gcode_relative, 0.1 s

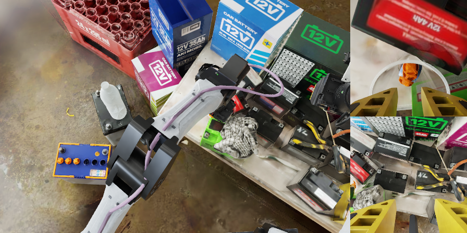R 301 -351 324, 37 -17 -92, -42 -91 0, 38. L 384 -142 94, 16 -15 -98, -68 -74 0, 23. Camera 69 0 892, 35 -2 -94, -6 -100 0

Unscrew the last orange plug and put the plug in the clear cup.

T1 G91 G1 X0.0 Y0.0 Z0.0 A0.0 B0.0 C0.0 S37.0
T2 G91 G1 X0.4 Y-0.5 Z7.3 A-0.1 B-0.1 C0.0 S22.1
